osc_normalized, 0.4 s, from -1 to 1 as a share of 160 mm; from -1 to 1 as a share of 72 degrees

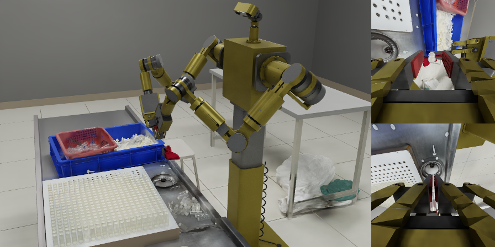R 473 -16 192, -3 52 -86, -99 11 9, 3. L 486 36 231, 0 -71 -70, 1 -70 71, 38. Camera 941 1679 894, -32 -88 -34, -94 34 0

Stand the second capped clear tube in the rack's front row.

[-0.023, 0.028, 0.016, 0.004, 0.003, 0.004, 1.00, -0.004, 0.000, -0.003, -0.001, -0.002, 0.003, 0.07]
